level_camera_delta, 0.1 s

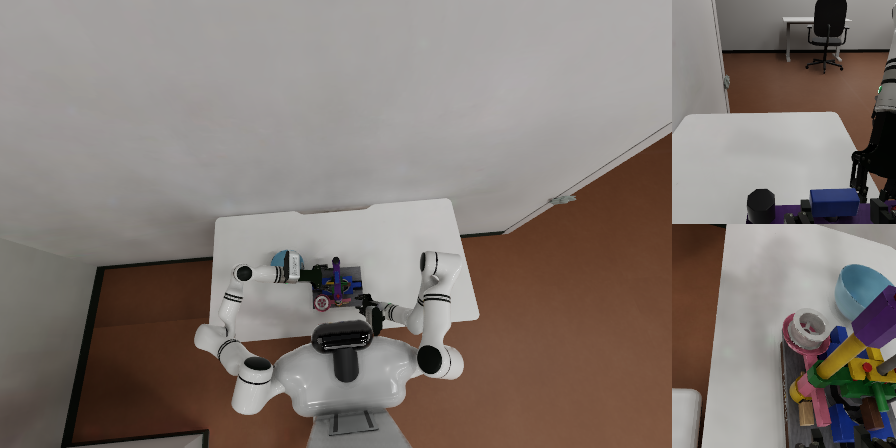R 81 1249 137, -56 79 25, -5 -34 94, 30. L -35 1132 218, 86 50 5, 6 -1 -100, 54. Camera 1396, -1 93 36, 100 1 0

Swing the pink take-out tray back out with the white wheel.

R500500500500500500501 L492498499500500500501
